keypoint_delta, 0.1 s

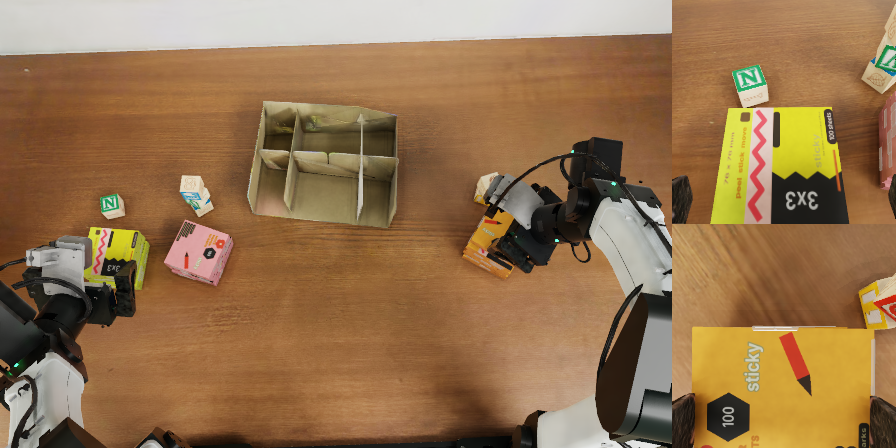R 276 826 312, -34 91 24, 55 -1 83, 78. L -350 804 248, 8 56 82, 100 -1 -9, 100. Camera 899, 1 93 37, 100 -1 0

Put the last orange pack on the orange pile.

R502503495500496507486500490 L500500500504500500495500501
